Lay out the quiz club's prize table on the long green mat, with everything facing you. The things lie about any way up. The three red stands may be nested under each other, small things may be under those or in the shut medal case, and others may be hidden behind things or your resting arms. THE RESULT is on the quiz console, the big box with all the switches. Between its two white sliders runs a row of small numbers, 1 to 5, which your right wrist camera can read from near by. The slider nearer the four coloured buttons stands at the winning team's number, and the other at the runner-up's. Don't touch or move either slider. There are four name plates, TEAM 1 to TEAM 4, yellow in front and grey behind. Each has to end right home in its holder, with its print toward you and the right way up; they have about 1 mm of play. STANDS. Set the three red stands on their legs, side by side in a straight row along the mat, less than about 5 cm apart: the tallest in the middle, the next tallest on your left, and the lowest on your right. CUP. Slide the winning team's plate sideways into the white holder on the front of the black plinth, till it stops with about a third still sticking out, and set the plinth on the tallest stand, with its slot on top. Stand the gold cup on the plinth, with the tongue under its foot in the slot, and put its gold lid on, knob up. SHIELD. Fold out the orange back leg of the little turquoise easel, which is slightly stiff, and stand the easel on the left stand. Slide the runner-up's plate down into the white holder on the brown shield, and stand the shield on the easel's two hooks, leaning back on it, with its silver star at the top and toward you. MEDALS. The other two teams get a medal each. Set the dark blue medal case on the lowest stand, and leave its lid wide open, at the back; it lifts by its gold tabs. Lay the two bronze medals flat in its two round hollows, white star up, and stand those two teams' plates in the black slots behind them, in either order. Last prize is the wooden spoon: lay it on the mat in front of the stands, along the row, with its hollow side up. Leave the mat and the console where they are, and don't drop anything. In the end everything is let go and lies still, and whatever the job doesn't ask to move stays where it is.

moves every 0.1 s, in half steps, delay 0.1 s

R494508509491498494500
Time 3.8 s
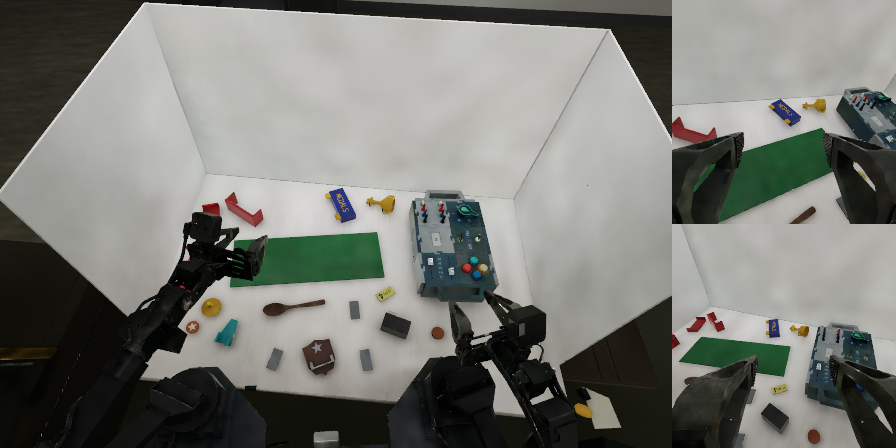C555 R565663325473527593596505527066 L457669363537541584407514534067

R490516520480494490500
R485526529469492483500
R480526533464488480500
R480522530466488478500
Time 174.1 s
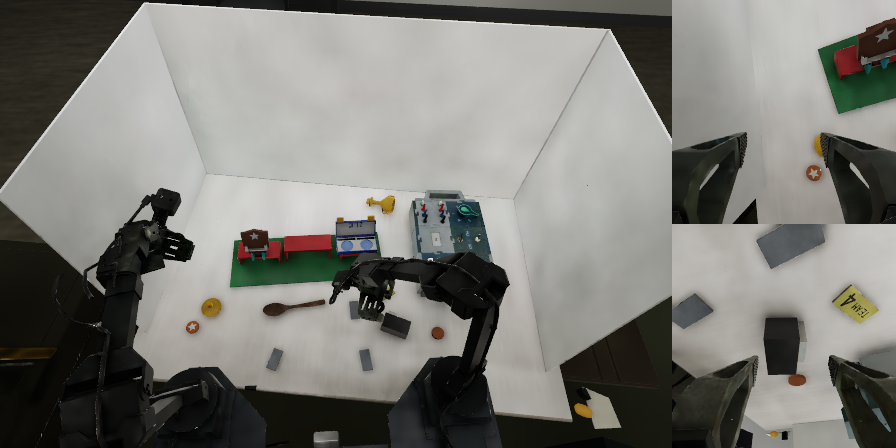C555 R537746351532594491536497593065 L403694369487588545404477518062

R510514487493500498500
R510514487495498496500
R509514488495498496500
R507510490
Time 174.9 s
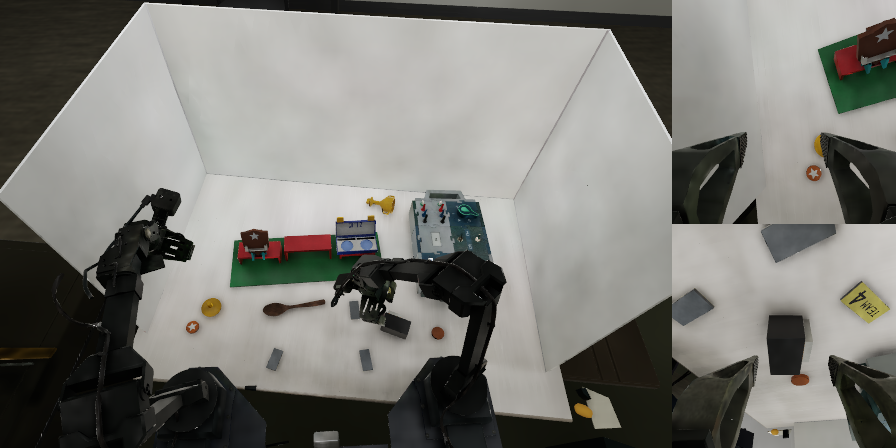C555 R538747349533594488535499594065 L403694369487588545404477518062

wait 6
R506516495
R511528494500502503500
R512530493
R512528496
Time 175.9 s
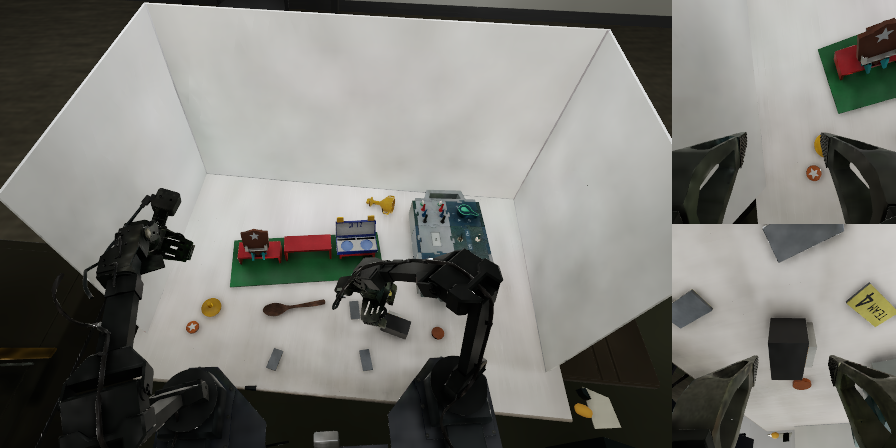C555 R539751349532594488535500594065 L403694369487588545404477518062

R509524496
R509520498
R509518498
R506512498
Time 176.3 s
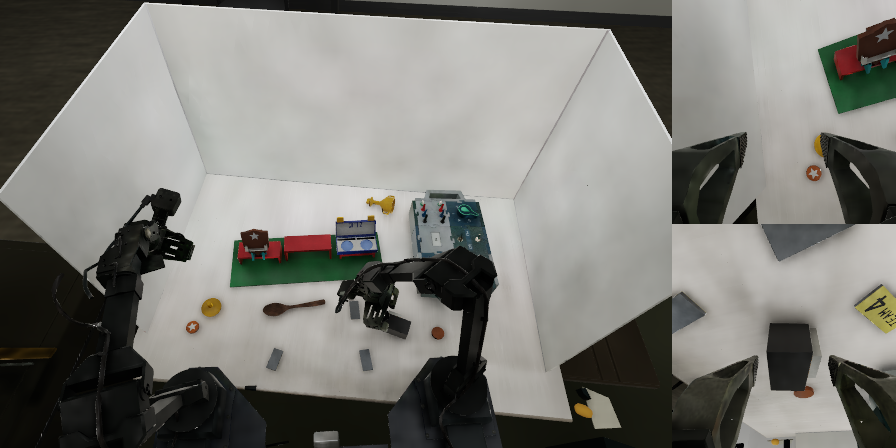C555 R541755348531594488535500594065 L403694369487588545404477518062

R504510499
R506512498
R507514500
R506512501
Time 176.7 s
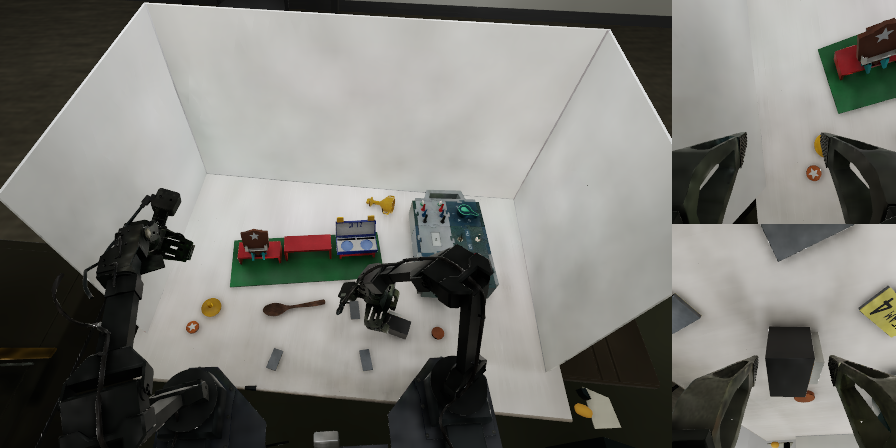C555 R541757348531594488535500594065 L403694369487588545404477518062

R503506500
hold
hold
hold
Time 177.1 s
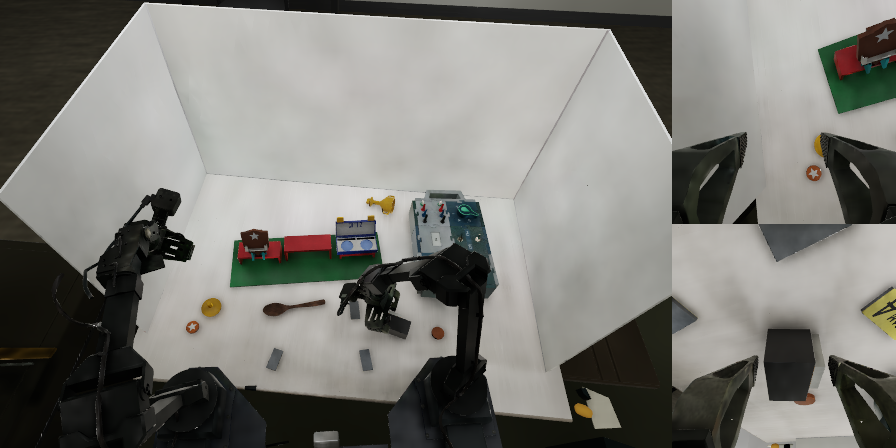C555 R542758348531594488535500594065 L403694369487588545404477518062

R503500500502502499460
R503500500500500497460
R500500500500500500460
R498500501500500500460
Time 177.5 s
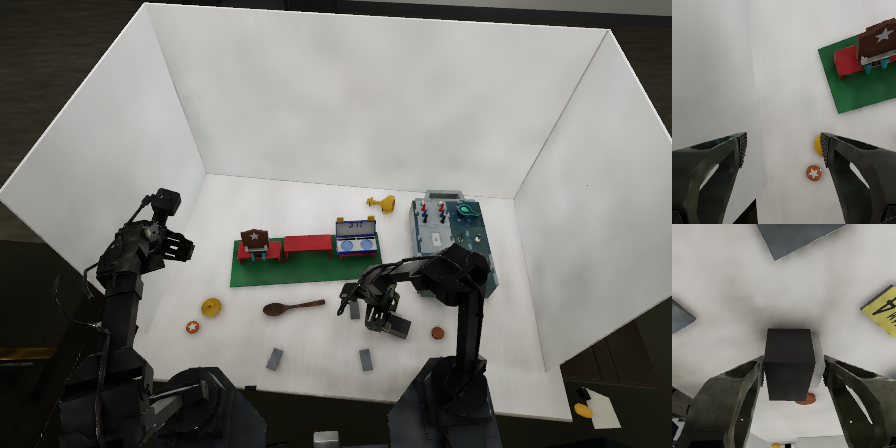C555 R542758348532594488536500593051 L403694369487588545404477518062

R498500501500498500460
R500500500500500500460
R500484500
R498466501
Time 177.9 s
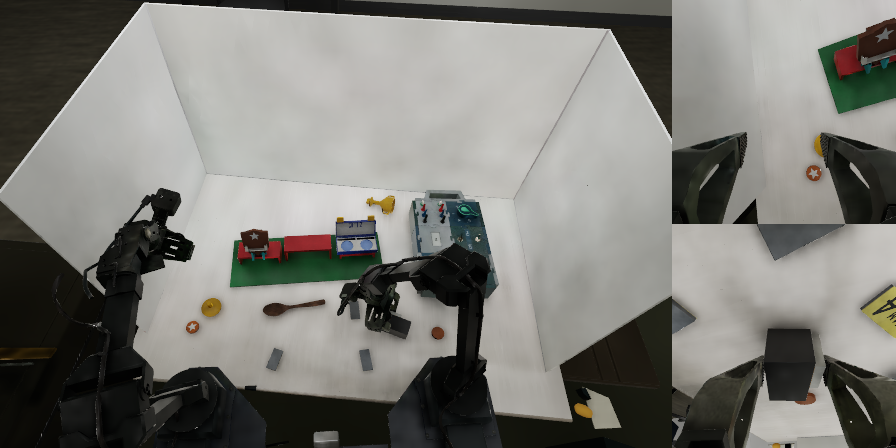C555 R542758347532594488536500593051 L403694369487588545404477518062

R498438504504498495490
R497418510507496492490
R493438513506496495490
R493456523515494486490 L516512505490502493505
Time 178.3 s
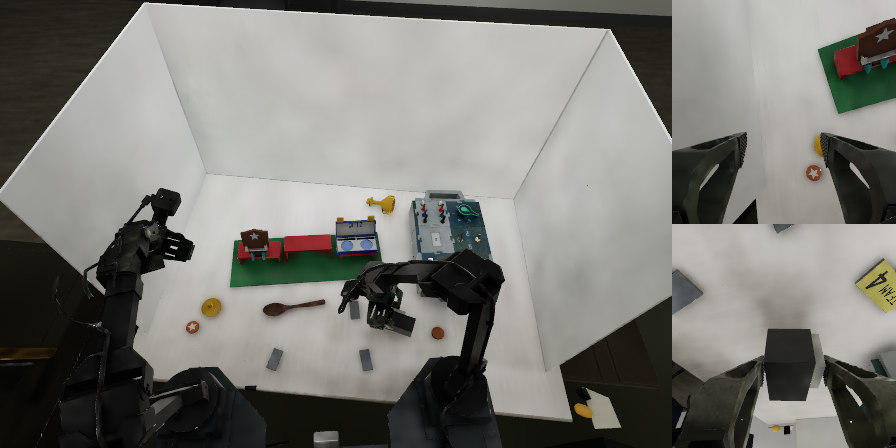C555 R544750347537592488535499594051 L403694369487588545404477518062

R496464531522492476490 L533520513482502483505
R489464539528488471490 L553526517478506474500
R486468541531486468490 L563528520474506469500
R483468543534486472490 L570526519473508468500
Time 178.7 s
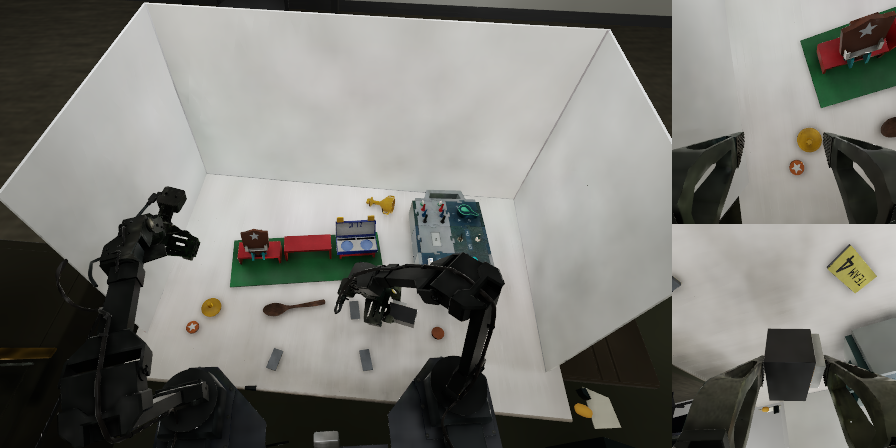C555 R544744351551586500530482594051 L408698370497594535403489520067

R478466544536486475490 L575524518473510468500
R472466546539486478490 L576520517474512467500
R465466547540484480490 L578518516474512467500
R457462546542484483490 L577514514474514467500
